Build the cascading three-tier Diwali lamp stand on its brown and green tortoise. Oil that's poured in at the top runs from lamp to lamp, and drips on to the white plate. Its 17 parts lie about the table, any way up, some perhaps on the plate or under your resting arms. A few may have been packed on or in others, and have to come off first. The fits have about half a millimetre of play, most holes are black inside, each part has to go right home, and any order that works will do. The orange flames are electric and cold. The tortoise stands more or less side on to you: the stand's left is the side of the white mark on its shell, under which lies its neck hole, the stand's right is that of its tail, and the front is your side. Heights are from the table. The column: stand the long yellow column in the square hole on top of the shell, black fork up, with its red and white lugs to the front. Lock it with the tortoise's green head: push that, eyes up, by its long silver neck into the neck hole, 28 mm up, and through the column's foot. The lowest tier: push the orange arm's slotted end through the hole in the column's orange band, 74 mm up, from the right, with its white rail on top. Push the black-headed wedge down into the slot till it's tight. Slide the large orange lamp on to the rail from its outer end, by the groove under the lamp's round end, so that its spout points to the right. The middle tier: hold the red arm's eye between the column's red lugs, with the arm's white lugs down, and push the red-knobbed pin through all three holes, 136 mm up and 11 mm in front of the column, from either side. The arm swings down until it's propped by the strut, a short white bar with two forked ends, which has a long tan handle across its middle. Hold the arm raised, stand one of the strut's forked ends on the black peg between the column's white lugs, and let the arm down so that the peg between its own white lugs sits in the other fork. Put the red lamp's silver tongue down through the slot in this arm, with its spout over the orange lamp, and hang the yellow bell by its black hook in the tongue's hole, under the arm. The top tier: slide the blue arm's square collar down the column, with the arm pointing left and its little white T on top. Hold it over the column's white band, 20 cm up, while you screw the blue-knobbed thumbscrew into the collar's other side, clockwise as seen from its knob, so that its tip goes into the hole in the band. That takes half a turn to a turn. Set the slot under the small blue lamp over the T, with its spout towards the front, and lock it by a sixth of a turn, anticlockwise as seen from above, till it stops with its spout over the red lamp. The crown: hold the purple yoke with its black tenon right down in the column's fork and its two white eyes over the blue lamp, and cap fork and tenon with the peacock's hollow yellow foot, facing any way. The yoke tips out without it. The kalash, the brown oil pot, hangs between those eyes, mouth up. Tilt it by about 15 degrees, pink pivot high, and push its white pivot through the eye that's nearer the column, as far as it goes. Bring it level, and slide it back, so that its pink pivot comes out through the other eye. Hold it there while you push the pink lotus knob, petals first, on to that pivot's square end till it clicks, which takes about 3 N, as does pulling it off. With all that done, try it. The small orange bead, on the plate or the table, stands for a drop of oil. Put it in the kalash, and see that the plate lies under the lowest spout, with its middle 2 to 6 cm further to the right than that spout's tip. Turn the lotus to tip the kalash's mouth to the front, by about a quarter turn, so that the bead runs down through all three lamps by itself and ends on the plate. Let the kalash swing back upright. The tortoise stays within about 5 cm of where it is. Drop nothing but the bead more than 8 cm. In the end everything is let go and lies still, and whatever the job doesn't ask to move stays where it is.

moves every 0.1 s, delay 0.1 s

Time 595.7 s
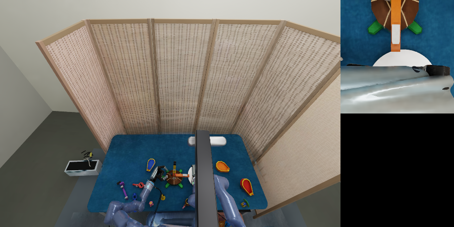C546 R545797369476597507504494600027e567714322 L487797367600510498502495600048e418742295

L464506492499499519505
L466506491500500519500
L466506492500499519500
L466506492500499519500
L467506491499499519500
